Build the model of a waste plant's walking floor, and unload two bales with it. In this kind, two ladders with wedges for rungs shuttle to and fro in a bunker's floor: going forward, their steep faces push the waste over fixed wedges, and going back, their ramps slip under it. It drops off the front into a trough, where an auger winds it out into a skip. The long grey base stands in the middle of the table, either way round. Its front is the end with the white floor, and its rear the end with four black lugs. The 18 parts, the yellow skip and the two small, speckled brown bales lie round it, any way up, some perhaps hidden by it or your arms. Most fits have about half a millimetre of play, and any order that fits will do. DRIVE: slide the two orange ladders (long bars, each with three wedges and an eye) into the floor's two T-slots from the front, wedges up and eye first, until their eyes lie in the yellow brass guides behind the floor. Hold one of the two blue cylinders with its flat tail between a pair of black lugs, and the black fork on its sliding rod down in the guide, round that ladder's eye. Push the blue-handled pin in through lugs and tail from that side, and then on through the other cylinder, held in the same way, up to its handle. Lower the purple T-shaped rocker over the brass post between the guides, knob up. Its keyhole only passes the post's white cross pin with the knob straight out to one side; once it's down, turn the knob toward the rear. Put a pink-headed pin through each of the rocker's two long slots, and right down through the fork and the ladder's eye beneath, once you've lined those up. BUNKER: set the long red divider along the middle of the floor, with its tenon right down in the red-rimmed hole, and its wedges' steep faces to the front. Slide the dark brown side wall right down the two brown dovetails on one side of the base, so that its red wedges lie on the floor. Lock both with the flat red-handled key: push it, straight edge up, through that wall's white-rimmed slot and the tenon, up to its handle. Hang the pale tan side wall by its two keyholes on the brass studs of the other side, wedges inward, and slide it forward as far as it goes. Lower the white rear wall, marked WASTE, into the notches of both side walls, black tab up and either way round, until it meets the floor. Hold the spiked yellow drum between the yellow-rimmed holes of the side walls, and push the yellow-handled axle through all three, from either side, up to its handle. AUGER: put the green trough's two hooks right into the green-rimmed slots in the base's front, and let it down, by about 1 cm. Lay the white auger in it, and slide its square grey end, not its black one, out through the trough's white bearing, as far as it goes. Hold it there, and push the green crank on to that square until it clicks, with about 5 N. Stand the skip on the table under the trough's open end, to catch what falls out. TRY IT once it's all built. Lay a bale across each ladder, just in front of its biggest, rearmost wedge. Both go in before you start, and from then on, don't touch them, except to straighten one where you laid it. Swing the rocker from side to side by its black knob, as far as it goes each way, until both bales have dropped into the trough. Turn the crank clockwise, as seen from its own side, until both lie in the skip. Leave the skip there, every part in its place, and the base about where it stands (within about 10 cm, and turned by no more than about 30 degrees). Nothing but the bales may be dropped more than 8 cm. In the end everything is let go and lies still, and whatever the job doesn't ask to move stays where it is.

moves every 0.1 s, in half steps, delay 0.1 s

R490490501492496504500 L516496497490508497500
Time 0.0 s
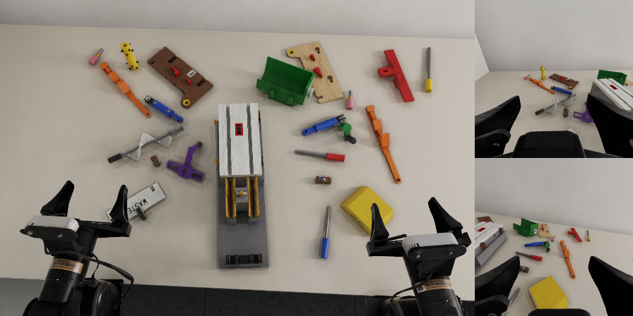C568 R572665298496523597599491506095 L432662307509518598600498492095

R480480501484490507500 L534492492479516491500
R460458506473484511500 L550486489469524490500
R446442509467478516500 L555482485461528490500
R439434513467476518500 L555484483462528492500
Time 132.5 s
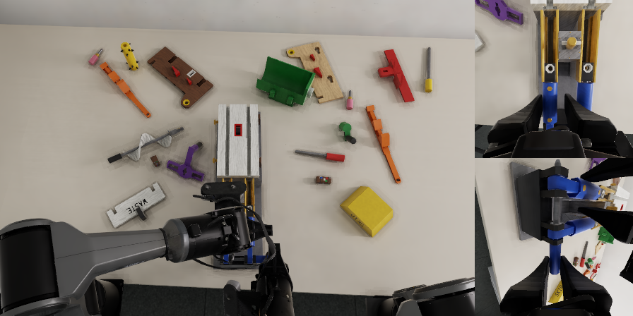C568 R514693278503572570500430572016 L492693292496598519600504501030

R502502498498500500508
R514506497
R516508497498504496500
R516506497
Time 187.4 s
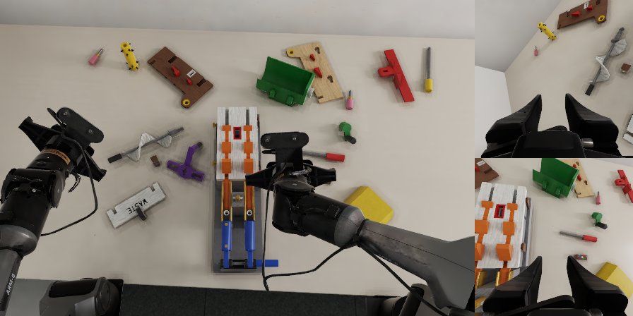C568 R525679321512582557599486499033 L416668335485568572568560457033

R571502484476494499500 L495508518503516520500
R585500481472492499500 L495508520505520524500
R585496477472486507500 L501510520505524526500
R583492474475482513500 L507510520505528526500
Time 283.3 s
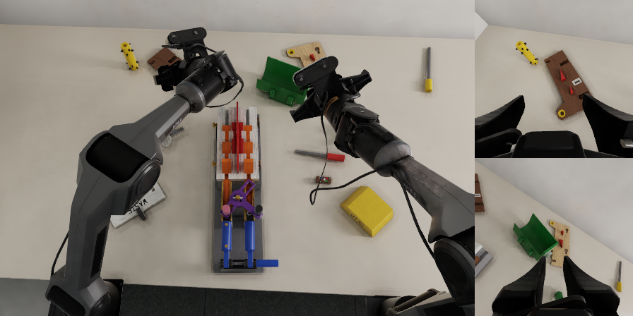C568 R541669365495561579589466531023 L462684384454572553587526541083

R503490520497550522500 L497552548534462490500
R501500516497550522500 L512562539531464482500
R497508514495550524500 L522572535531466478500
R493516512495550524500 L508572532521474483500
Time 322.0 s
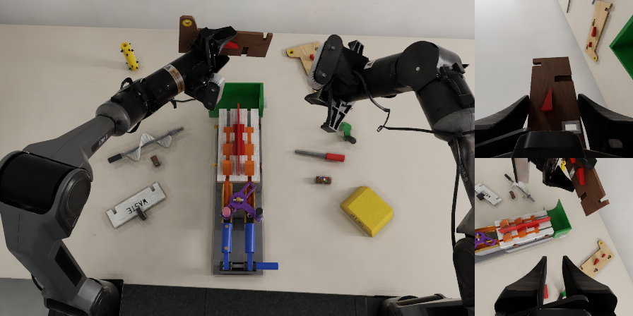C568 R531648347447578535535483592020 L495655379572517568477597500068

R461444558541484524500 L534494458531532514490
R471462552531492518500 L526500467523524509490
R474490547519498513500 L520502471518520507490
R478508541509502510500 L517504475516518505490
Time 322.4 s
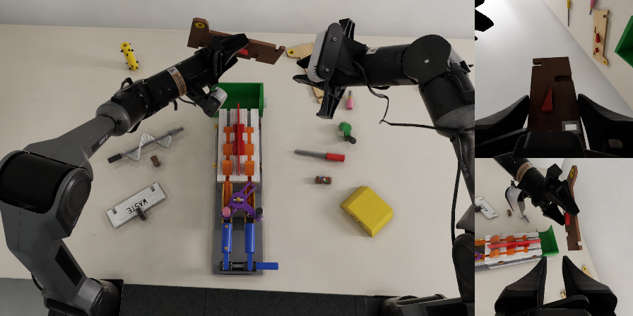C568 R524640352435564542527468591020 L499652374580511558472594521068

R476516539504504506500 L515506475514516505490
R476514533502504506500 L513506477512514505490
R481508527502504504500 L509508481506510504490
R489504521502504504500 L509508481506510502490
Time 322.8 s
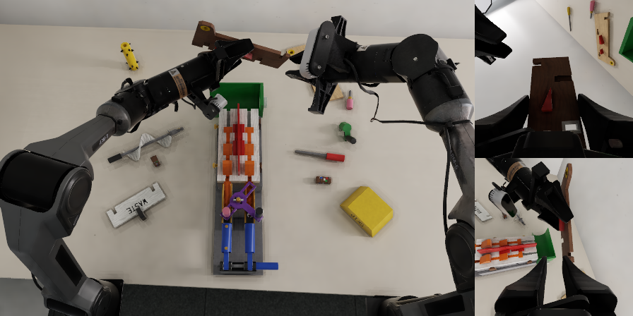C568 R522643356434562543527467590020 L501651371584509553471591531068

R495502518502504504500 L511508479506512502490
R497500516502504504500 L511506477510512501490
R497502516502504504500 L511506477510514503490
R497502516502506504500 L511508477510514503490
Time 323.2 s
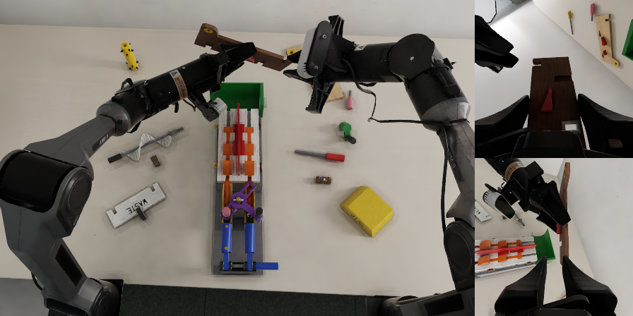C568 R521643356434561543527466590020 L503650369586507550471588537068

R499502514 L509510481504510502490
R498502508 L505510488502506500490
L504508492
L502510494
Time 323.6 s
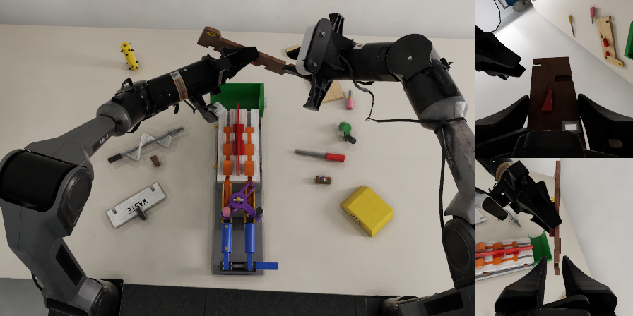C568 R521643358434560545530465589020 L504650367588507547471586542068

L502510494
L502510494
L502508496
L500506496
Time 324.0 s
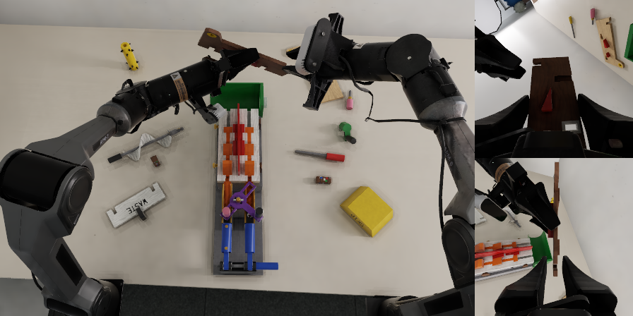C568 R521643359434560545530465589020 L504651366589506546472586542068

hold
hold
hold
hold
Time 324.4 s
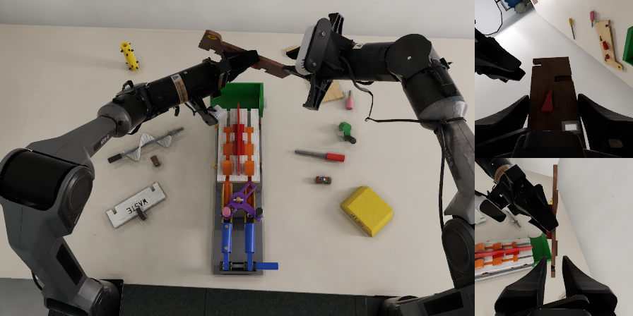C568 R521643359434560545530465589020 L504651366589507545473587542068

R490510505
R483520511
R485518511
R487518511
R487516511498500500500
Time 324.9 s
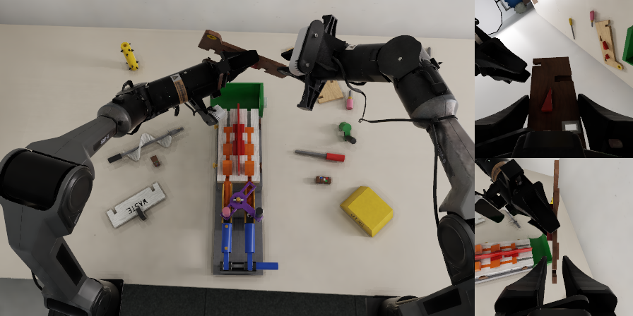C568 R518645360434560545530466589020 L504651366589507545472587541068

R488512509
R488510509
R489504511
R489502511
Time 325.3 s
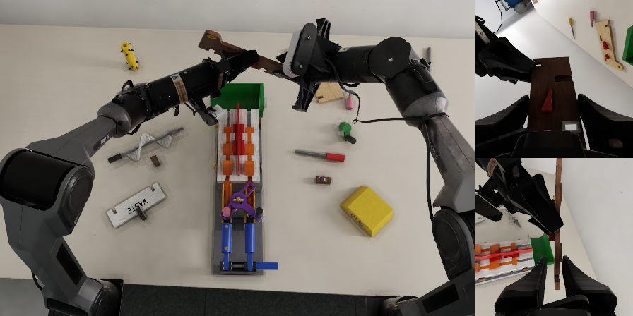C568 R517649361434561544529467590020 L504651366589507545472587541068

R487500513
R487500513
R487500513
R491496511
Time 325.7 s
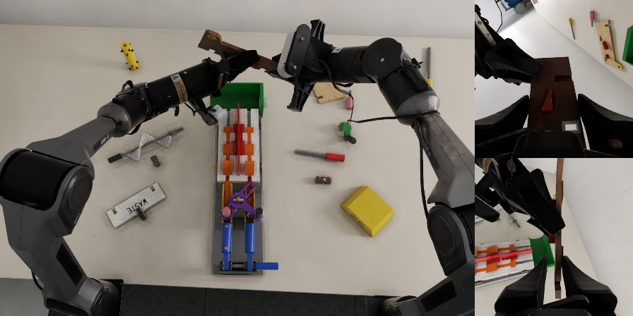C568 R515651362434561544529467590020 L504651366589507545472587541068

R494492508
R496492506
R498492504
R498492504
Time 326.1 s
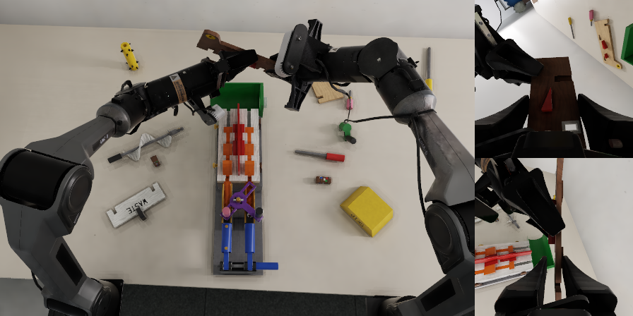C568 R514651362434561544529467590020 L503651366589507546472587541068

R498492504
R498494504
R500496502
hold
R500498500500500500480
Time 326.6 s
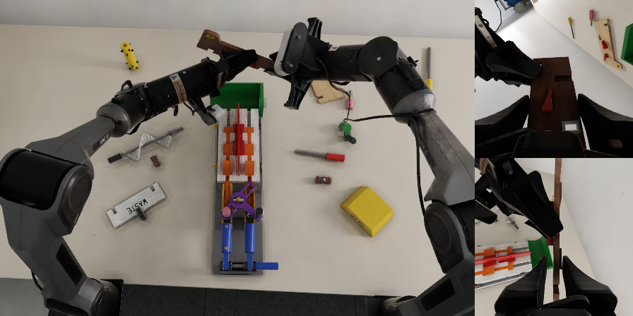C568 R514650363434560544529466589020 L503651366589507546472587541068

R500498500500500500480
R500500500500498500493
R500500498500498500494
R500500498500498500494
R500500498500498500494
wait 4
L502500502500500500514
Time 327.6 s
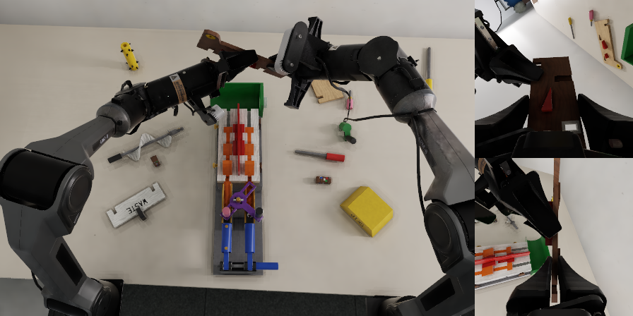C568 R514650363434560545530466589007 L503651366589507546472587541068

L502500502500500500514
L502500500500500500511
hold
hold
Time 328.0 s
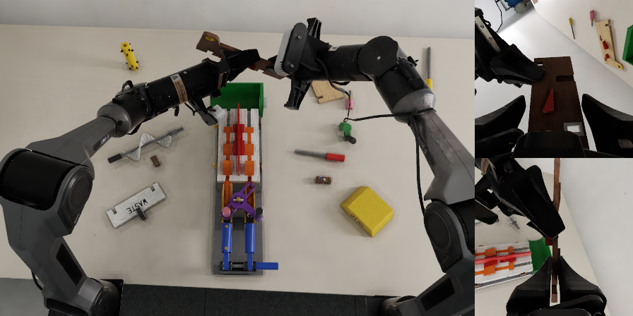C568 R513650363433560543529467590007 L504651366589506545473587542081

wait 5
L488500495
L475498489
L467498482
L461498476
L460498472
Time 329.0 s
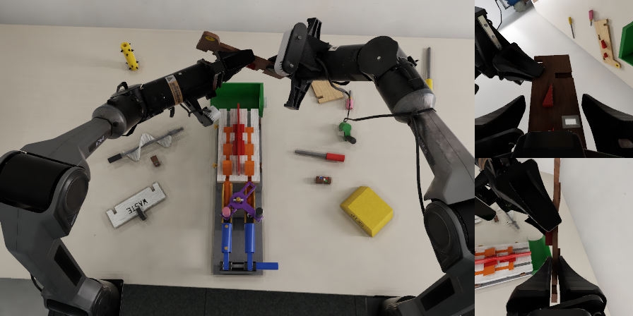C568 R513650363433560544529467590007 L501651365588506546472587541081

L460498472
L458504468498502502500
L456510462496502504500
R489504479486502499494 L454532454488502509500
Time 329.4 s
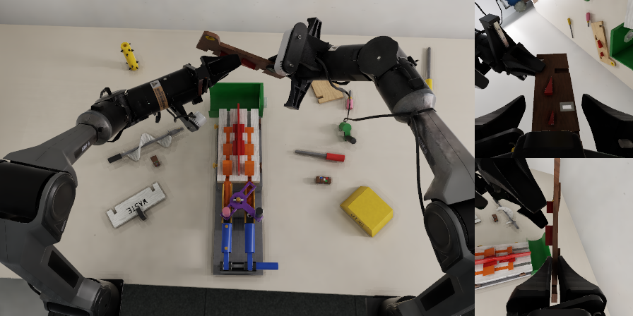C568 R513650363433560544529467590007 L494651362588507546472587541081

R478510459472506499494 L453550448483502511500
R478510457470506500494 L466548456482502509500
R479510451470508498494 L469554454481500511500
R481506449472510495494 L471560451477500513500
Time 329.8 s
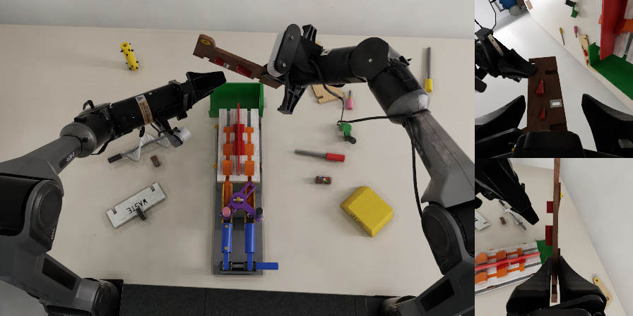C568 R511652359435565539532477592007 L487657356588515546468588534081

R485506451472512493494 L469564450475498515500
R487506449472514493494 L467570446475498515500
R491506450472516492494 L463572442473498515500
R493506452472516492494 L465566442475498515500
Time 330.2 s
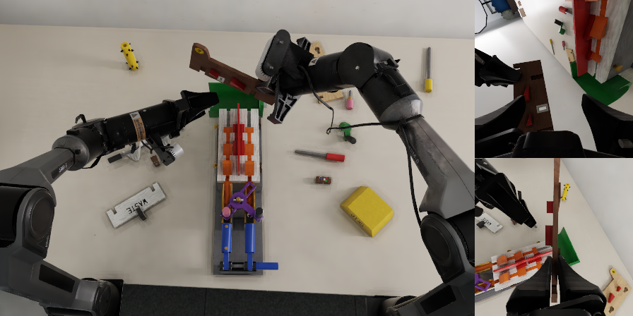C568 R508653352440572534539489592007 L483666348586526544462590523081

R497508450469522490494 L476546459483498511500
R499510446469528488494 L487526475490498507500
R503510446469534486494 L493512486
R507510448471536486494 L493508490
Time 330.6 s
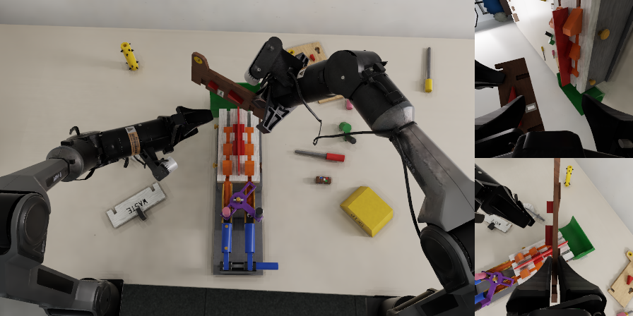C568 R506654344448580529550501587007 L480672343585533542458589515081

R511512451475540485494 L494508492
R516512455479542483494 L496508492
R518514459481544483494 L496506494
R522520461483544483494 L498504496
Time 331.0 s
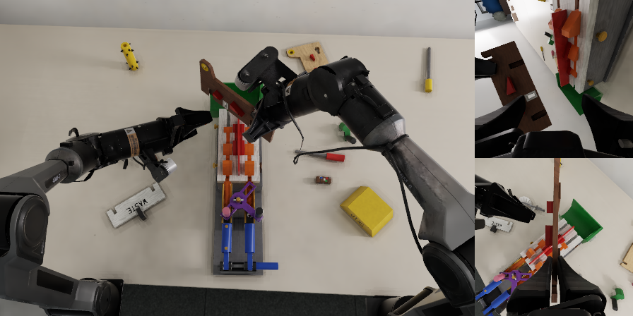C568 R506655337460587528568507573007 L479672342584533542457589514081

R524522465485546485494
R526522469489548485494
R527522473493548486494
R527522475497550486494
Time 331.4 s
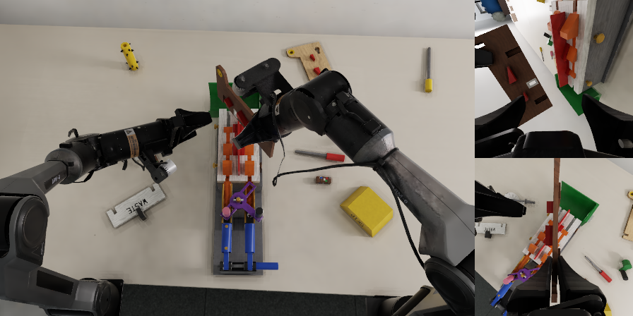C568 R508657332473591531584507554007 L479673342584534542457589514081

R525524477501550488494
R525526481505550490494
R523528483510548491494
R519530487514548493494
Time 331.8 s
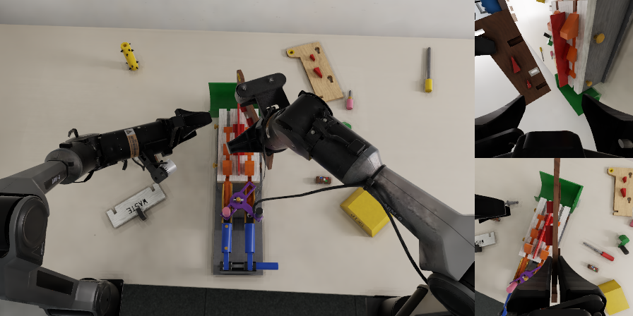C568 R510661328487592537596502529007 L479673342584534542457589514081

R512536491516544499494
R508538496518538501494
R506536498516530501494
R506532502512518499494
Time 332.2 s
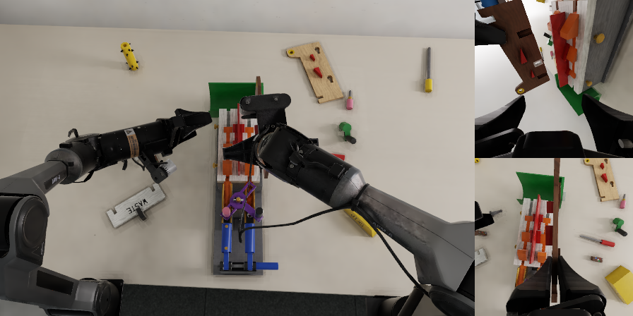C568 R510666326497589545600500506007 L479673342584534542457589514081

R506528504508508498494
R508528504506502496494
R508528502
R508528502
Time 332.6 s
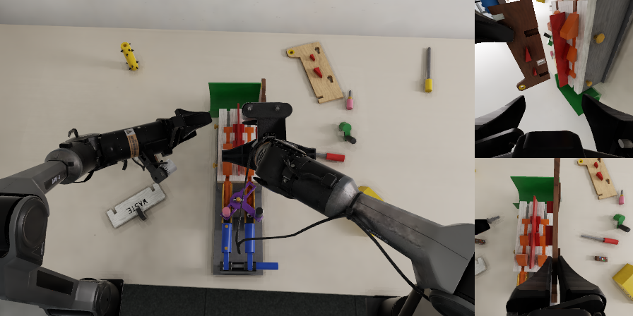C568 R510669326498587549600502500007 L479673342584534542457589514081

R506528502
R506528502502500494494
R508524502502500494494
R508520502500500494494
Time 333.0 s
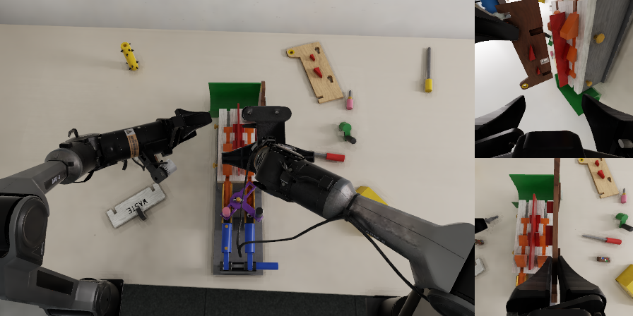C568 R510672326498587550600503500007 L479673342584534542457589514081

R510514501500500494494
R510514501500500492494
R510514501500500492494
R510512501500500492494
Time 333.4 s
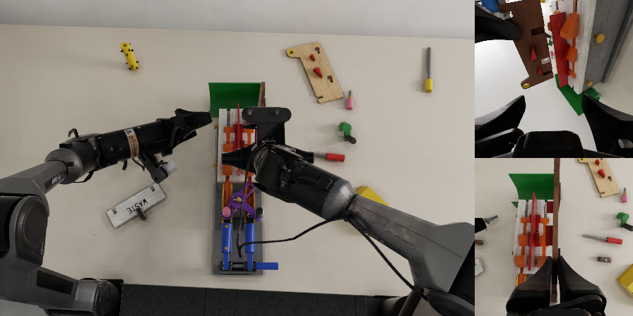C568 R510672326498587550600503499007 L479673342584534542457589514081

R510510499500500494494
R508508500
R506504500
R504502500
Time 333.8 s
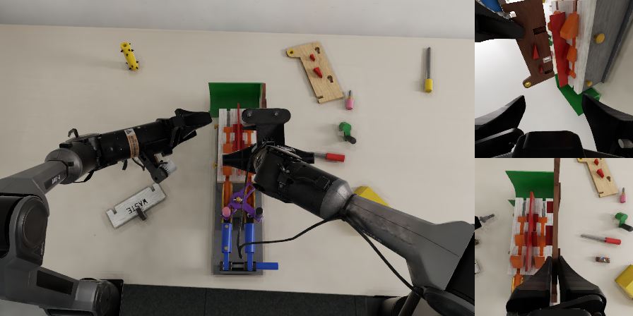C568 R511673326500587550600501500007 L479673342584534542457589514081

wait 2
R502506498
R502512498498502496494
R500510498
R498512498
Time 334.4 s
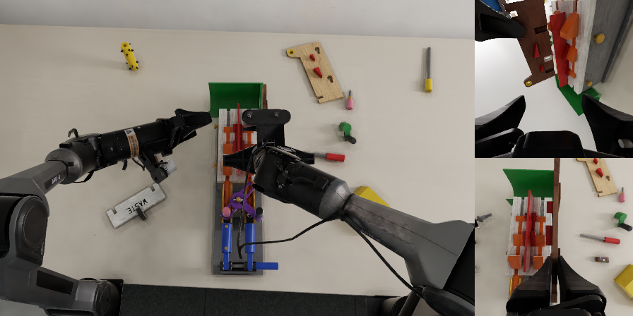C568 R511675326501587549600500499007 L479673342584534542457589514081

R496512500
R496514500
R498516500
R496512500
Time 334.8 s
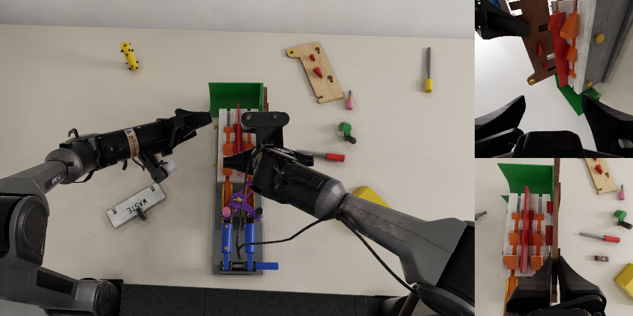C568 R512677326503587549600498498007 L479673342584534542457589514081

R492504502
R490500503
R492498502
R492498502
R492498502
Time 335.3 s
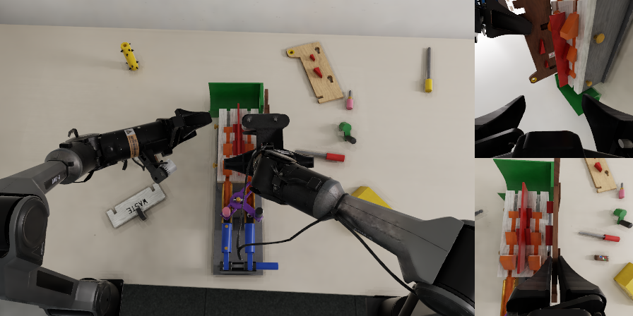C568 R512678326504587548600497498007 L479673342584534542457589514081

R492498502
R496500500
R498500500
hold
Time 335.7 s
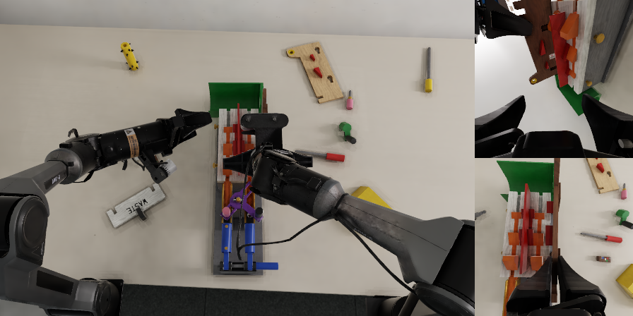C568 R511678326502587549600498499007 L479673342584534542457589514081

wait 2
R496500500
R492500500500500502494
R490500501
R488498501
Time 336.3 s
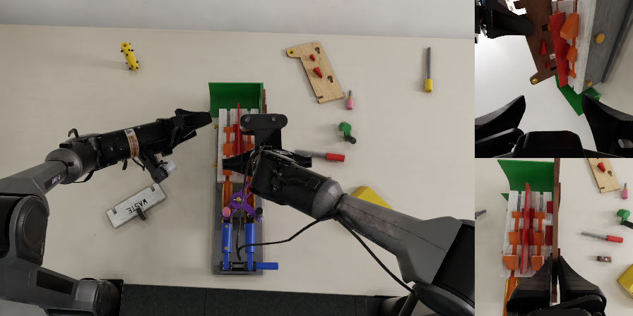C568 R511678326502587549600498499007 L479673342584534542457589514081

R490498501
R490498503
R492500502
R492502502
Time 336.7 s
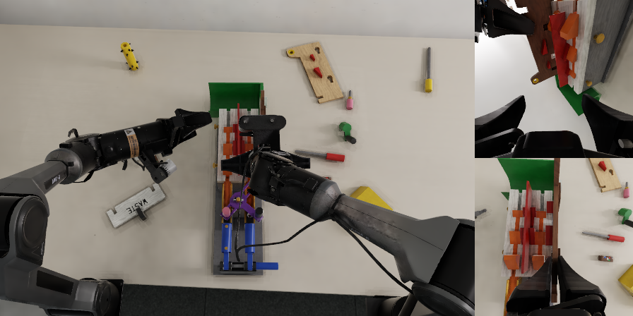C568 R510679326502587549600498499007 L479673342584534542457589514081

R494504502
R496504502
R496506502
R498508502
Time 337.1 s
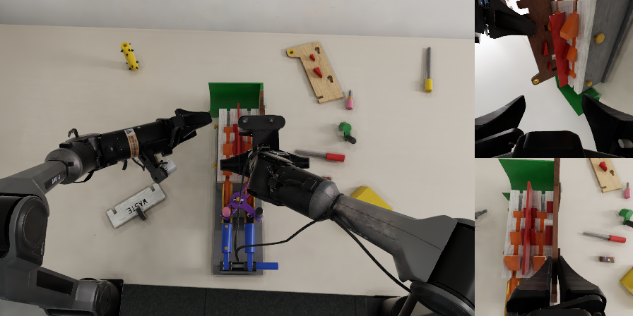C568 R510679326502587549600499499007 L479673342584534542457589514081

R498510500
R498510500
R498508500
R498506500
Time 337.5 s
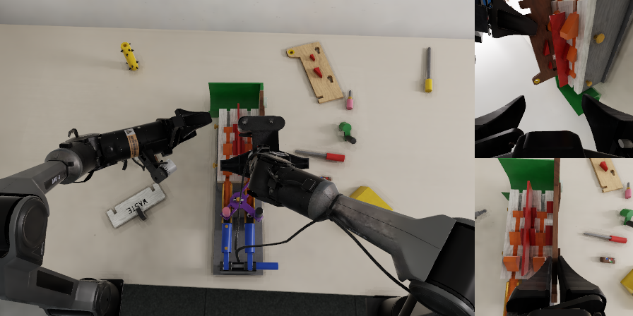C568 R510680326502587549600499499007 L479673342584534542457589514081

R498504500
R498504500
hold
hold
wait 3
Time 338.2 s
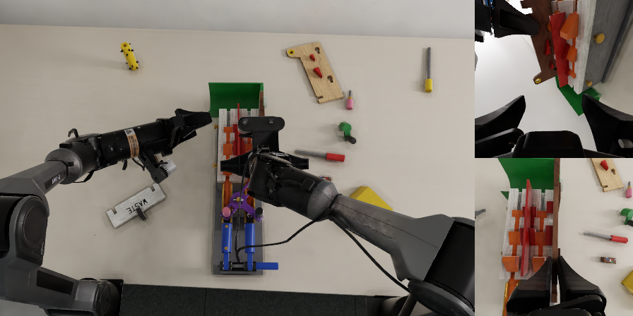C568 R510681326502587549600499499007 L479673342584534542457589514081

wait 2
R500504500
R500510502
R500514502
R500516502
R500516500
R500516500
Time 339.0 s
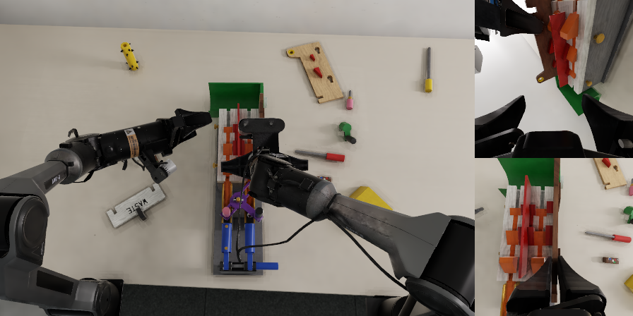C568 R510683326501587549600499499007 L479673342584534542457589514081

R500514500
R500514500
R500514500
R500512500
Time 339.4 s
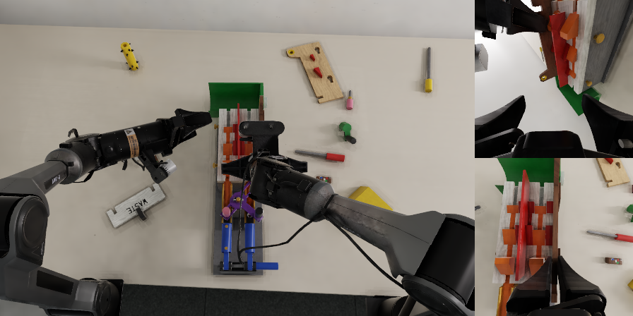C568 R510686326501587549600499499007 L479673342584534542457589514081

R500506500
R500506500
R500506500
R500506500
R500506500
R500506500
R500506500
R500506500
R500506500
R500506500
R500506500
R500506500
R500506500
R500504500500500500514
R500502500500500500508
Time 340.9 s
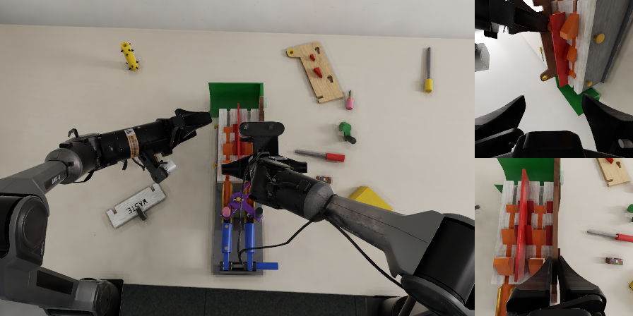C568 R510686326501587549600500499008 L479673342584534542457589514081

R502502500500500500505
R504500500
R506500500
R506500500
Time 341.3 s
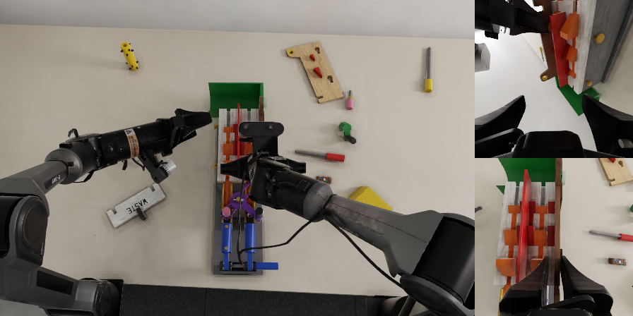C568 R509686326500587549600501499015 L479673342584534542457589514081

R506500500
R506500500
R506500500
R504500498
R504500498
R504500498
R504500500
R504500500
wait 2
R502486492
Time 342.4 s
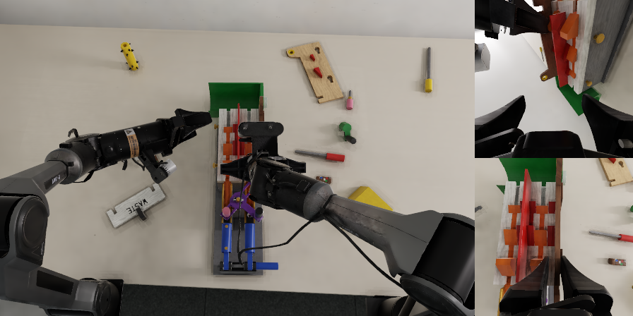C568 R509686326500587549600501499015 L479673342584534542457589514081

R501472484
R501458478
R497448476
R495456484
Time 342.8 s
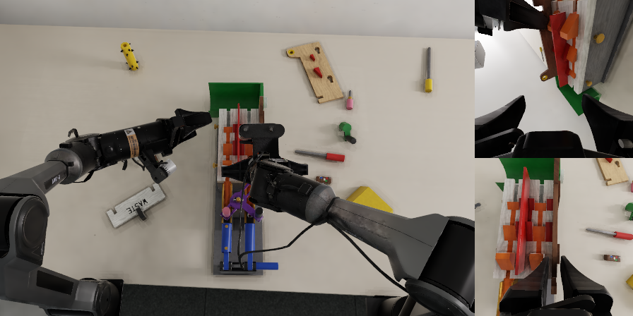C568 R510684324502587548600499499015 L479673342584534542457589514081

R494468494
R494478500
R492480502
R492480502
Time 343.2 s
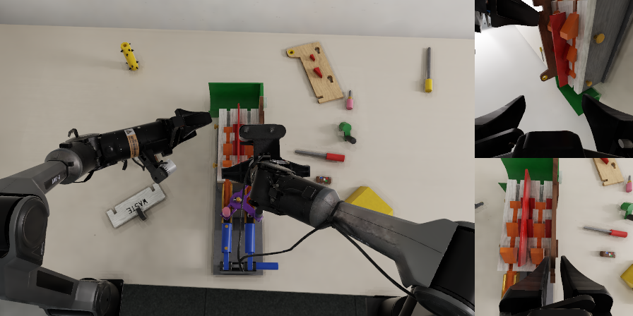C568 R510682322502588548600498499015 L479673342584534542457589514081

R492480502
R494484502
R496490500
R498496500
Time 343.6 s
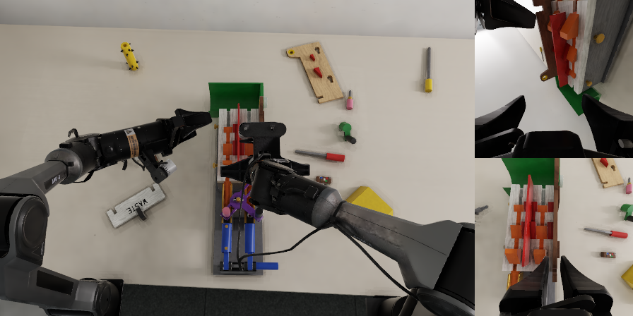C568 R510680323501587549600500499015 L479673342584534542457589514081

hold
hold
hold
R521484513492496504517 L491502513496492498460
R539466526486492509517 L479502527490482497460
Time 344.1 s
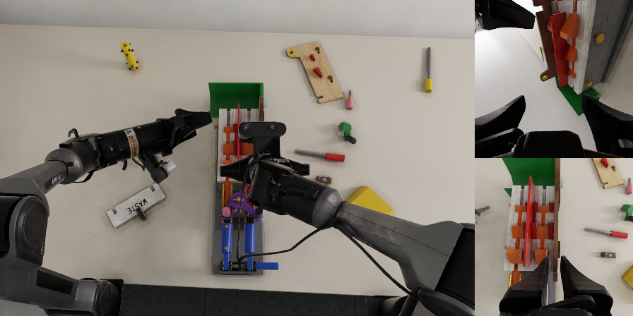C568 R509679323500587549600500499019 L479673342584534542457589514074

R556454539483488511509 L470502538486474495461
R542466530486492509500 L476502533490478495481
R543470526488484509500 L474500535490476495493
R554468527489480511500 L470498540488472493500
